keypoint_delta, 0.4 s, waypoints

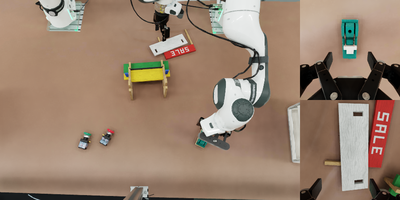R 56 948 727, -2 99 -15, 40 -13 -91, 89. L 277 939 179, 0 100 0, -90 0 43, 77. Camera 1033, 0 94 34, 100 0 0

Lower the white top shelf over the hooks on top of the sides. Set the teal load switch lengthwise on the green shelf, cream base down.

R551506480487489527494517528 L498500503497499502505500498
